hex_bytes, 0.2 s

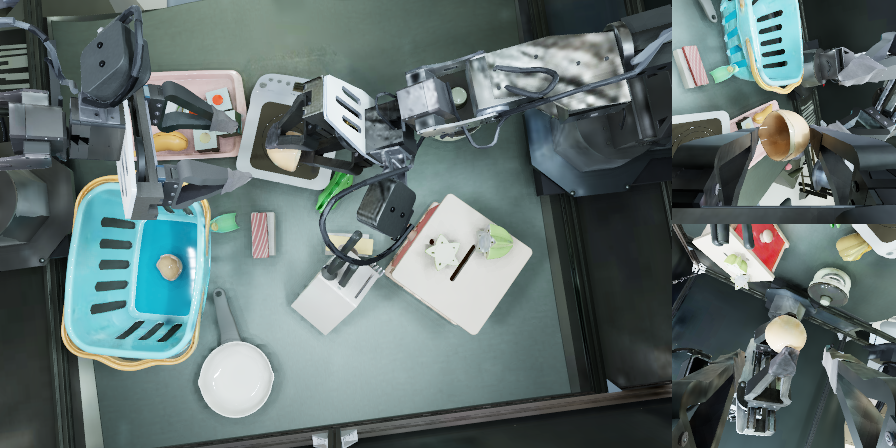R -106 474 106, 85 52 7, -30 38 88, 61. L -51 505 116, -83 55 -15, -56 -81 16, 44. Camera 774, 0 100 7, 100 0 0

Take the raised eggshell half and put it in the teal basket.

80B80D92780080080000F8078027F9800800800FFF
